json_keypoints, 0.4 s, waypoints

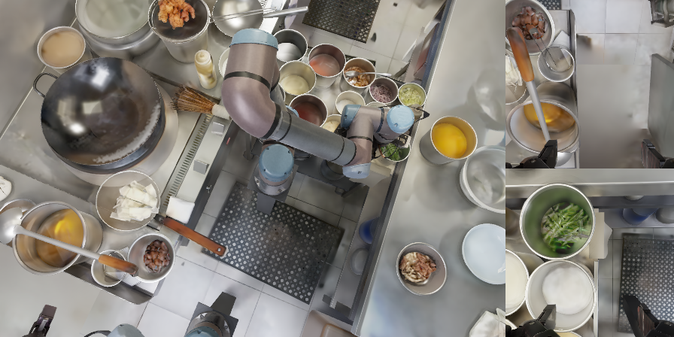R -290 -531 141, 0 -7 -100, 0 100 -7, 87. L 381 365 443, 47 -1 -88, 1 100 -1, 88. Camera -41 1 1338, 9 -23 -97, -93 -38 0
{"right": {"points": [-290.1, -522.4, 260.9, -290.1, -584.3, 145.0, -290.6, -477.5, 137.4]}, "left": {"points": [324.4, 366.3, 549.1, 381.6, 419.1, 443.0, 380.8, 311.5, 443.6]}}

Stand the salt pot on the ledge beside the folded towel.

{"right": {"points": [-284.6, -527.1, 219.1, -284.5, -568.8, 101.7, -284.6, -502.8, 97.0]}}
